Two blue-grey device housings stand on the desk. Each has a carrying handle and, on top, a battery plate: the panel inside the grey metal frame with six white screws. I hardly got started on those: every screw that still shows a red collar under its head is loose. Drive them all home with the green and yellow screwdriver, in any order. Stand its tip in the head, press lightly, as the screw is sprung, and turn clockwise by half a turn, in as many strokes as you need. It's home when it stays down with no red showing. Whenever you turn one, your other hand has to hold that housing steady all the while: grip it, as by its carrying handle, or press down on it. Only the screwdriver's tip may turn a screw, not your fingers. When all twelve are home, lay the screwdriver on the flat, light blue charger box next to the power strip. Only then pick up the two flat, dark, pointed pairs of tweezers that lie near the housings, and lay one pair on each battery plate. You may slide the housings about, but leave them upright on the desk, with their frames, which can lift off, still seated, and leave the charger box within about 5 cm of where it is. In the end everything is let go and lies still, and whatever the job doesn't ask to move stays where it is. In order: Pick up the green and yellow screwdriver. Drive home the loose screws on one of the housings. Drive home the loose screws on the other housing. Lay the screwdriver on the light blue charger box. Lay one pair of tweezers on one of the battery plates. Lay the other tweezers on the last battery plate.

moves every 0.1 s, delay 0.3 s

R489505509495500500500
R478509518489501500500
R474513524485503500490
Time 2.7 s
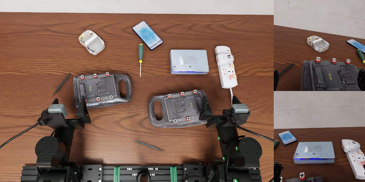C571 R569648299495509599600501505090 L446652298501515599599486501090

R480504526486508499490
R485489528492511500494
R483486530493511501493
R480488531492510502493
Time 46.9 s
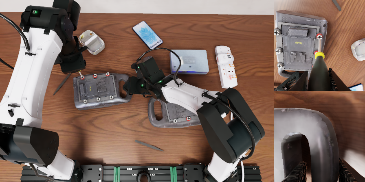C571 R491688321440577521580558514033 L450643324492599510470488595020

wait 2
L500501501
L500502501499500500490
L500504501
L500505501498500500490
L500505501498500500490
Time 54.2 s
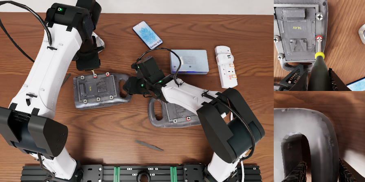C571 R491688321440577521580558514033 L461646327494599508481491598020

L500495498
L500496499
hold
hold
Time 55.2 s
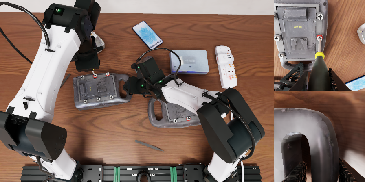C571 R491688321440577521580558514033 L461645326494599510481489597020

L500510502497500501490
L500513503496500501490
L500516503495500502490
L500520502493500502490
L500524502492500502490
L500523500492500502490
L499522498493500502490
L499521497491524504490
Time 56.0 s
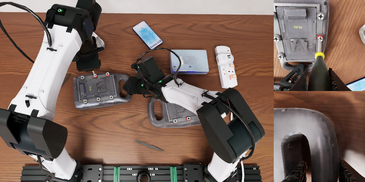C571 R491688321440577521580558514033 L462646326494599508481491598020

L499520496489548505490
L498520496487568507490
L498519496486578507490
L497519496486582507490
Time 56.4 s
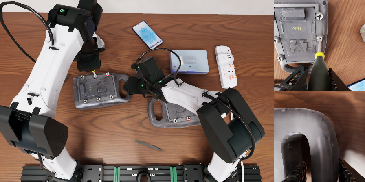C571 R491688321440577521580558514033 L462648327493599508484491598020

L497519497486585508490
L497519497486586508490
L497519498486587508490
L497519498486587508490
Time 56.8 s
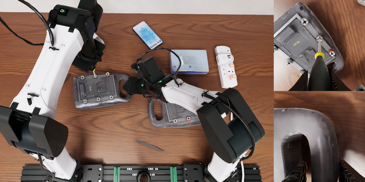C571 R491688321440577521580558514033 L462648326493599507548497588020

L497519498486587508490
L497519499486587508490
L498519499486587507490
L498519499486587507490
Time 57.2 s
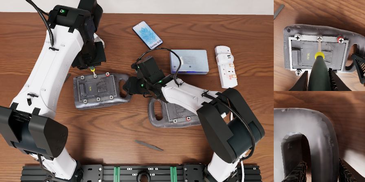C571 R491688321440577521580558514033 L462648325492599507599507515020

L499519499486587507490
L499519500486587507490
L499519500486587507490
L500519499486587507490
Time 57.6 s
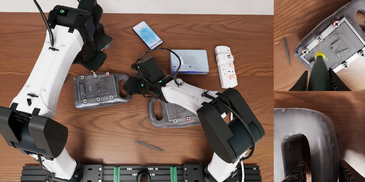C571 R491688321440577521580558514033 L462648325491599508577512437020

L501519499486587507490
L501519499486577506490
L501520499487568505490
L502496500493546504490
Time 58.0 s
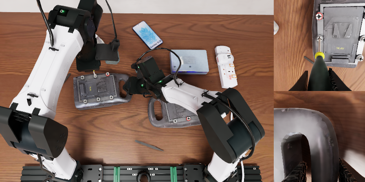C571 R491688321440577521580558514033 L461648325490599509505509401020

L503473500499528502490
L510477503502507499490
L518490508505493497490
L524504506502483496490
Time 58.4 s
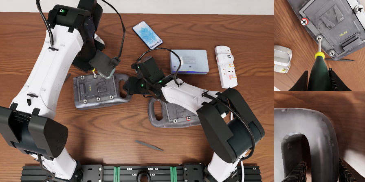C571 R491688321440577521580558514033 L460646324491599509448503415020

L523507505502479495490
L517507507501481496490
L515508507501482496490
L514509507500484497490
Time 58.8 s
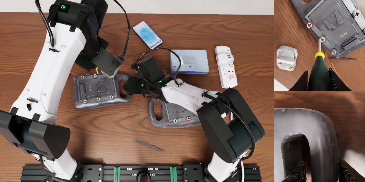C571 R491688321440577521580558514033 L465641324492599512450506413020

L514509507500486497490
L513510508500487497490
L510508508500489497490
L507507507501469495490
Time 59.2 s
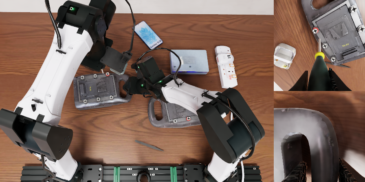C571 R491688321440577521580558514033 L469642324492599513464510407020

L505507507502448492490
L505507507503432490490
L504507507503423488490
L504506507504419488490
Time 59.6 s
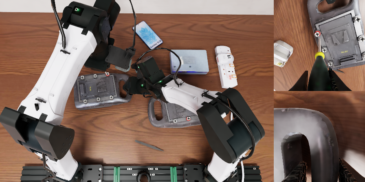C571 R491688321440577521580558514033 L472642324493599513484512402020

L504505507504417488490
L504504507504416487490
L504505506504415487490
L504505506504415487490
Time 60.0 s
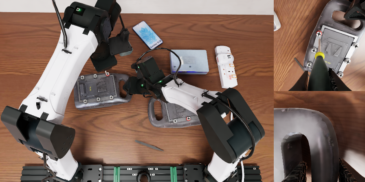C571 R491688321440577521580558514033 L473643325492599513554515417020

L504505506504415487490
L504505506503415487490
L504505506503415487490
L504505505503415487490
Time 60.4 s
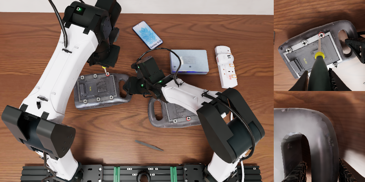C571 R491688321440577521580558514033 L473643325492599512598510484020

L503505505503415487490
L503505505503415487490
L503505505503415488490
L503508505502432490490
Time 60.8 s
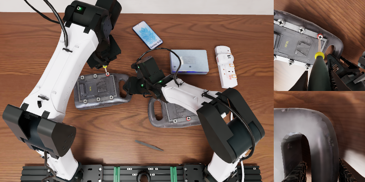C571 R491688321440577521580558514033 L474643327494599512579497561020

L503511506502450493490
L502513505500466495490
L500513503498479497490
L500510502498488498490
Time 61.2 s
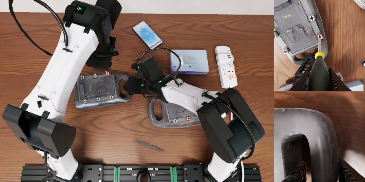C571 R491688321440577521580558514033 L473643327495599513516488598020

L501509502498494499490
L501509501498497500490
L500508501497498500490
L500508502
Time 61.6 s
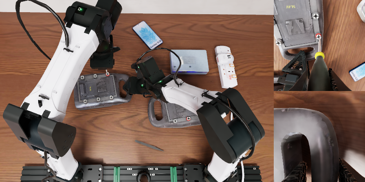C571 R491688321440577521580558514033 L473644328495599513495487599020

L501507502
L501506502
L501504501
hold
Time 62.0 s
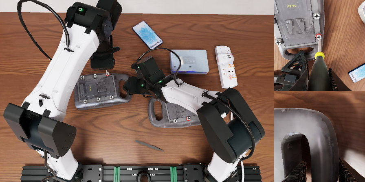C571 R491688321440577521580558514033 L473645328495599512493487599020

hold
L500498501
L500498501
L501498502
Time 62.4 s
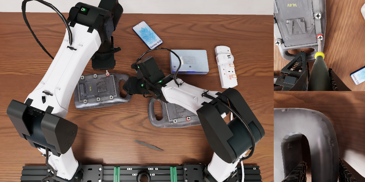C571 R491688321440577521580558514033 L474646328495599510493489599020

L500498502
hold
hold
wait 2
L500502500
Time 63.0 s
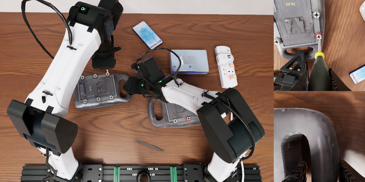C571 R491688321440577521580558514033 L474646328495599511493488599020

L500503500
L500505500
L500507499498500501490
L500510499497500501490
L500511500496500501490
L500512500496500501490
L500511500497500501490
L500513499496500501490
L500517498495500502490
L499518497495500502490
